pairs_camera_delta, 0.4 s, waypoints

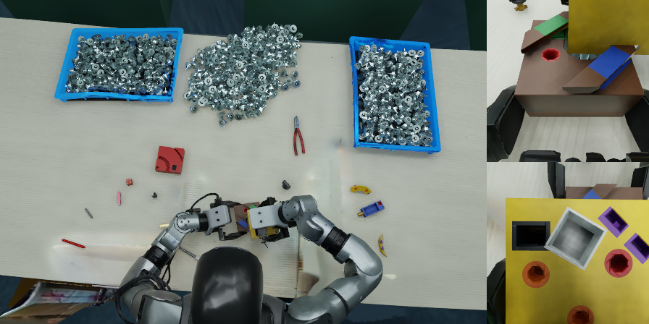R 52 163 1100, -50 34 80, -16 -94 30, 72. L -7 159 1155, 90 -1 45, 16 94 -30, 72. Camera 1158, 1 -31 -95

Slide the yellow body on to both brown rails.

R: position x=-8 y=-6 z=+2 rotation rx=+0.4 ry=-0.2 rz=+0.0 grip=-41 | L: position x=-2 y=-1 z=+1 rotation rx=-0.2 ry=+0.0 rz=+0.0 grip=-1
